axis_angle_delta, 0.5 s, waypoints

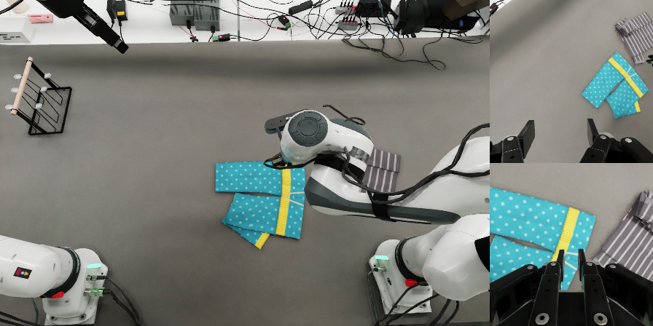R 279 -165 239, 23 -9 -97, 22 -96 14, 19. L 450 264 541, 7 -36 -93, -74 -64 19, 63. Camera -66 -7 1043, 39 -2 -92, -3 -100 1

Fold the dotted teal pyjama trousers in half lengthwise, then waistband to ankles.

right position: -0.8 0.2 -8.4; rotation: 0.44 -0.27 -0.86 9.9; gripper: 2.6
left position: 0.0 -0.1 0.1; rotation: -0.12 0.01 -0.99 0.1; gripper: 6.3
